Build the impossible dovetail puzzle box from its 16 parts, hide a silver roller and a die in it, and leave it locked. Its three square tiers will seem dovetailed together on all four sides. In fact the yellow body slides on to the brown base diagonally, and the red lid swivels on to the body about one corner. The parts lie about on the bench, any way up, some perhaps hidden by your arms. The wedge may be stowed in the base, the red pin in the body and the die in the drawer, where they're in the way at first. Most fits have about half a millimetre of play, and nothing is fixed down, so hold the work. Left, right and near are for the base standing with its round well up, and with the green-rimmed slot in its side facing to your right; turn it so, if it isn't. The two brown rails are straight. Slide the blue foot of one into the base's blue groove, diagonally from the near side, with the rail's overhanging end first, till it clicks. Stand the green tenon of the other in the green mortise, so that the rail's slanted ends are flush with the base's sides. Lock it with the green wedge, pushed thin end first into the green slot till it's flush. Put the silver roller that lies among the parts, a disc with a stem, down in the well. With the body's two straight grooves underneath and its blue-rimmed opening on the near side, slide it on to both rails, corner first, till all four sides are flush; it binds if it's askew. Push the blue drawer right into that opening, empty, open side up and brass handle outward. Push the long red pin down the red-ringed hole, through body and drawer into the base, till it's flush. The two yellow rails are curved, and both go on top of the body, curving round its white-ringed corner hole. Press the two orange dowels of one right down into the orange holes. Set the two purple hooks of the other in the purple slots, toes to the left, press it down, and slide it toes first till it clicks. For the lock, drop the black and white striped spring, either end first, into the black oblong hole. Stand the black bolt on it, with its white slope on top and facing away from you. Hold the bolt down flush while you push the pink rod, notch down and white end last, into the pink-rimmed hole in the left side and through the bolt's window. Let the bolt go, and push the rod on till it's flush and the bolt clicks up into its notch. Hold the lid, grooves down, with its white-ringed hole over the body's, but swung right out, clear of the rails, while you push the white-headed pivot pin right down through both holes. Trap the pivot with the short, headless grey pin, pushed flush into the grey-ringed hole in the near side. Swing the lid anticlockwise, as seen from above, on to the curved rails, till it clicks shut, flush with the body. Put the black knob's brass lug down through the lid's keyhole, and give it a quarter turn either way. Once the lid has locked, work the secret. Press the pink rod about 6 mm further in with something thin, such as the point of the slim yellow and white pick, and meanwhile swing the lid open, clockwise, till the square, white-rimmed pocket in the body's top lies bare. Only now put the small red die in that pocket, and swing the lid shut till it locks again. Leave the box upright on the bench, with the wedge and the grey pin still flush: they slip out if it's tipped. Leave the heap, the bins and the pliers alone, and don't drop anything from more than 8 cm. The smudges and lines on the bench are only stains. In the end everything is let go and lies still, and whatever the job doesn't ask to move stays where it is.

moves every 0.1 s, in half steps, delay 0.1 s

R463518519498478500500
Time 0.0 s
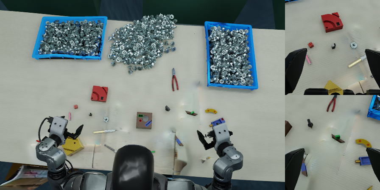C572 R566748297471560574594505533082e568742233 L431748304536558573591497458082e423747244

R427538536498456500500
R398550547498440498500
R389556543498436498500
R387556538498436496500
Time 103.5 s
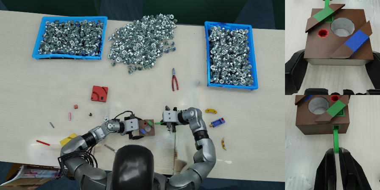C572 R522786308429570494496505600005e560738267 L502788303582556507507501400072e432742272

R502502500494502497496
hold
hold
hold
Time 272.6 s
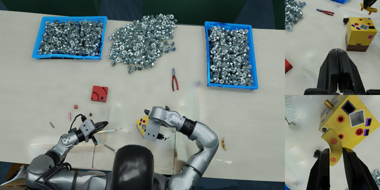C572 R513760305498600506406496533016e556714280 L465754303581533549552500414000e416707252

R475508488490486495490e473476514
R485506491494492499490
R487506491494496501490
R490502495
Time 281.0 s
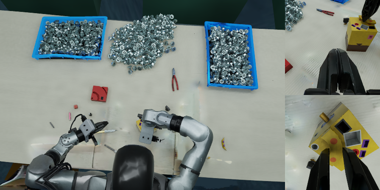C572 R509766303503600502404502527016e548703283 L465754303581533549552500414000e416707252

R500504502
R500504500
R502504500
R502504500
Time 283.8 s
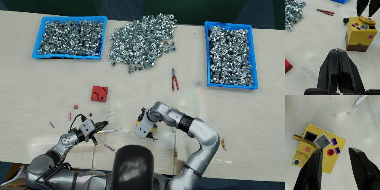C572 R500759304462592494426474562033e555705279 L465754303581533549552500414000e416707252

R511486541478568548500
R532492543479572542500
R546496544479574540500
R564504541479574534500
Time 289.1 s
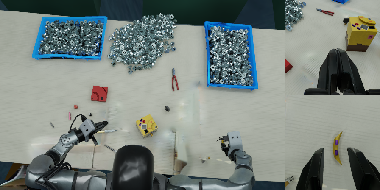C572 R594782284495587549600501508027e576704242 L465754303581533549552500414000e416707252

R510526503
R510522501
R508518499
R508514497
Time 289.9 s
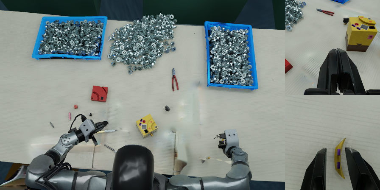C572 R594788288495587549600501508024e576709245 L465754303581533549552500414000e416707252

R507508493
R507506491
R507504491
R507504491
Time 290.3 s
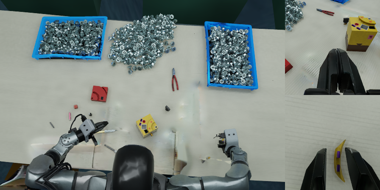C572 R594789288496587549600501508024e576710246 L465754303581533549552500414000e416707252

R507504489
R507504489
R505504490
R505504492
R505504492
R505504490
R505502492
R505502492
R505502492
R505502492
R505502490
R505502492
R505502492
R505502492
R505502494
R505502494
R505502494
R505502494
R505502494
R505502494
R503502494
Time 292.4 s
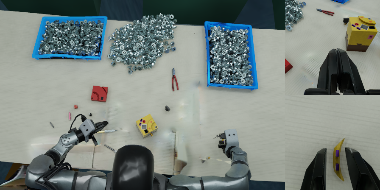C572 R595790288496587549600500507024e576711246 L465754303581533549552500414000e416707252

R502500496
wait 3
R500502496
R501502494500498502500
R502502496500498502477
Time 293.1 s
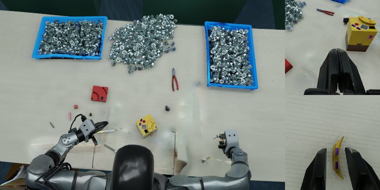C572 R595790287496587548600500507024e576711246 L465754303581533549552500414000e416707252

R502500498500500500477
R500500500500500500489
hold
hold
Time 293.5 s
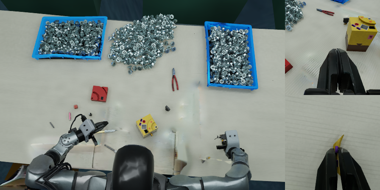C572 R595790287496587549600501507004e576710246 L465754303581533549552500414000e416707252

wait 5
R496478500 L526512474501518490534
R494456501 L554524449504536478534
R466450507501488508497 L570534428505548467524
R439462515499476514497 L568536424507550467505
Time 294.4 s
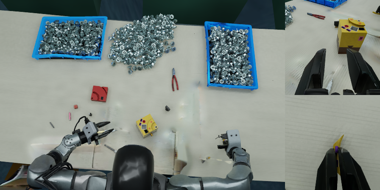C572 R595785287496587549600501506004e576707245 L471757299589524539541496409030e415714253

R404476522502462522497 L562538421509548469500
R388484524502456526497 L559542419509544469500
R375488521506452528497 L555546417509540469500
R371488519507452530497 L553548417508536471500
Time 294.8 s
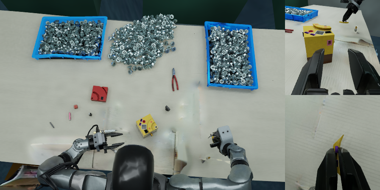C572 R577781290472584546594516529004e576704244 L484764284599499511511495401033e418733254

R365488513511452531497 L532532445505524484500
R364488511511452533497 L514516471503512494500
R366484503513452535497 L501504488e501506492
R363480499515452535497 L503498492
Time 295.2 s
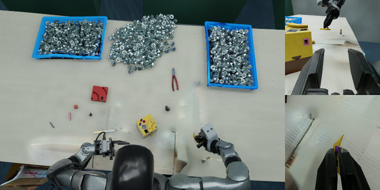C572 R558780291448576539581530550004e576706246 L487768278600492502502497400033e422742253

R365474493519452537497 L504496496
R365468489521452538497 L504496498
R368460485525454538497 L504496496
R372456479525454540497 L504496496
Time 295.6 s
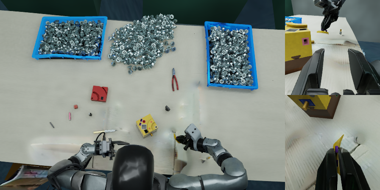C572 R536777289425559528558539572004e576711249 L487769278600492502502497400033e422743253

R375450472530454542497 L504496496
R377444468534454543497e495548512 L504496496
R385442464542456545497e493556509 L504496496
R389440465550458548497 L504498496
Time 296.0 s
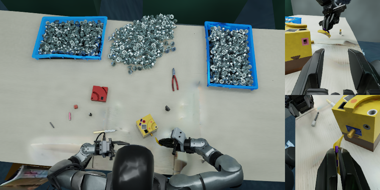C572 R516771284408536514529538588004e575718252 L487768278600492502502497400033e422743253

R411454471554464542497 L504498498
R434476475551474534497
R456488482540482523497
R467488487530488518497
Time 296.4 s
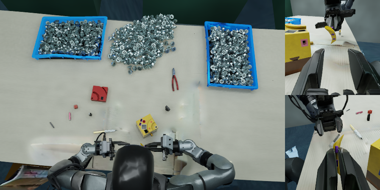C572 R502766279401513502504517598004e572729254 L488768277600492501501497400033e422743253

R479488492519492512497
R483488493513494511497
R490486497509496507497
R492486499506498505497
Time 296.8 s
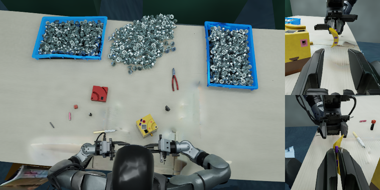C572 R499766277400508499500508600004e570733255 L488768277600491501501497400033e422743253

R492486499504498506497
R492486499504498506497
R492486499504498506497
R492486499504498506497
R492486499502498506497
R492486499502498506497
R492486499502500506497
R492486499504498506497
R492486499504498506497
R492486499504498506497
R492486499502498506497
R492486499502498506497
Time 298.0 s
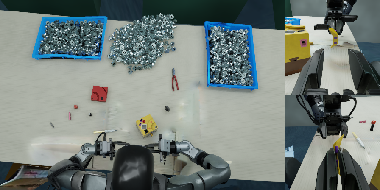C572 R499766277400508499499507600004e570733255 L488768277600491501501497400033e422743253

R492486499502498506497
R492486499504498506497
R492486499504498506497
R492486499502498506497
R492486499
R492486499
R492486499
R492486499
R492488499
R494492499
R496494500
R498496500
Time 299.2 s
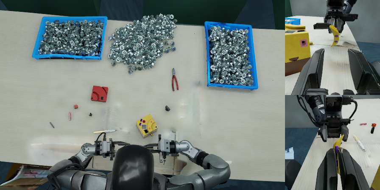C572 R498765277400506498499506600004e570733255 L488768277600491501501497400033e422743253

R498496500
hold
L518500498498502502490
L532498497498502502490
L536498497498502502494
L532500497
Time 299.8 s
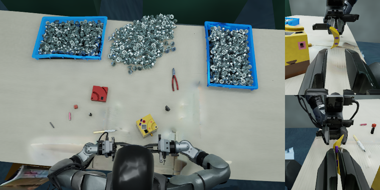C572 R498765277400506498499506600004e570733255 L491768277600492500500497400023e422743253

L528500498
L524500496
L518500496
L514500499
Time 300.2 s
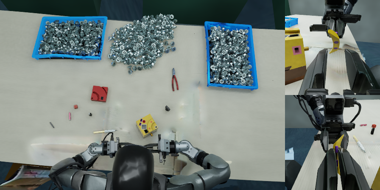C572 R498765277400506498498506600004e570733255 L496768277600493500500496400023e423744254

L514498499
L514498499
L514498499
L512498499
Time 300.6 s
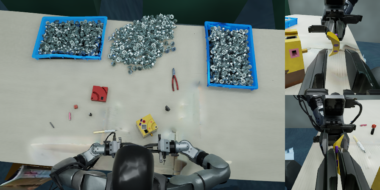C572 R498765277400506498498506600004e570733255 L498768277600493500500496400023e424745255

L508500499
hold
hold
hold
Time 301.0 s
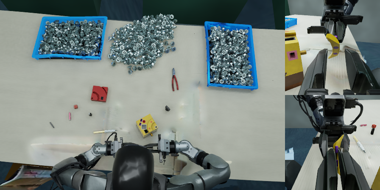C572 R498765277400506498498506600004e570733255 L499767277600493500500496400023e424746255

hold
L498498502
L496496502498498502500
L496496502498498502476
L498496500498498500476
L500498500498498498490
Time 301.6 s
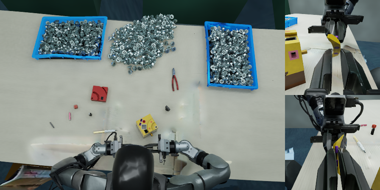C572 R498765277400506498498506600004e570733255 L499767277600494500500496400010e424745255

L500498500498500498491
L500498500498500498491
L500498500498498498491
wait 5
R500500500502500500514
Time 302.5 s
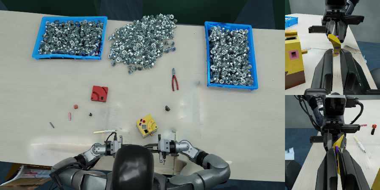C572 R498765277400506498498506600004e570733255 L499767277600494501501495400009e424745255

R500500500502500500514
R500500498500500498511
hold
R500502496
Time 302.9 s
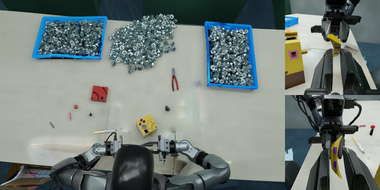C572 R498764278400505499499505600016e570733255 L499767277600493502501495400009e424745254

R502506498
R504506498
R520504498
R532504497
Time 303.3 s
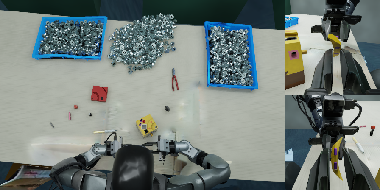C572 R498764277400505499499505600016e570733255 L499767277600493502501495400009e424745254

R538502499
R526502502
R522502502
R522502502
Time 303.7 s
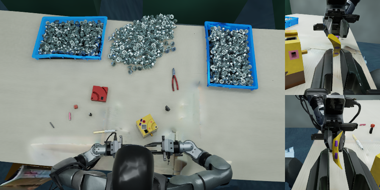C572 R502764277400506498498505600016e571732254 L499767277600493502501495400009e424745254

R524502502
R522502502
R520502500
R520504500
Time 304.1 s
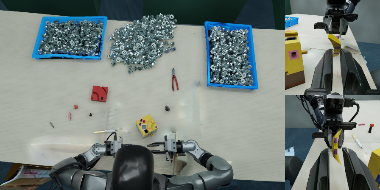C572 R505764277400505498498505600016e572731253 L499767277600493502501495400009e424745255

R520504500
R516504503
R510504503
R508504501
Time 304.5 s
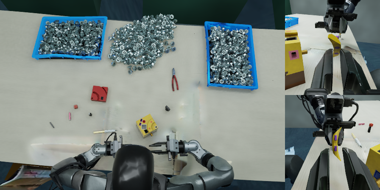C572 R507764277400505498498505600016e572731252 L499767277600493502501495400009e424745255

R506504501
R506504499
R506504499
R506504499
R506504501
R506504499
R506504499
R506504501
R506504501
R506504501
R506504501
R506504499
R504502500
hold
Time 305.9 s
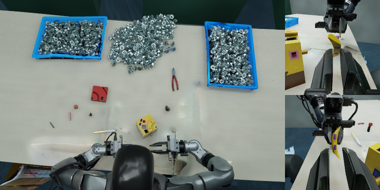C572 R508764277400506498498505600016e572730252 L499767277600493502501495400009e424745255

hold
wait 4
R503496512500524500540
R506488522502548498540
R506492526504564498540
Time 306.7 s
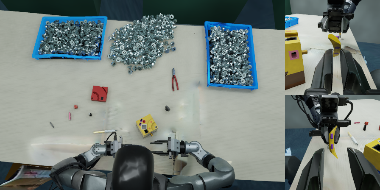C572 R509764279401507508508506599039e573730251 L499767277600493502501495400009e424745255

R500494526506564498533
R500504528506564499521
R505512530506566496508
R504522528506566496500
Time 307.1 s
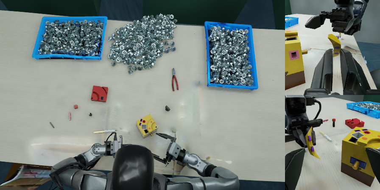C572 R511765284412509548548505588081e575729244 L499767277600493502501495400009e424745255

R502526526506566496500
R504540528506566496500
R506550528506566496500
R505536516506542496500 L501488512521512516492
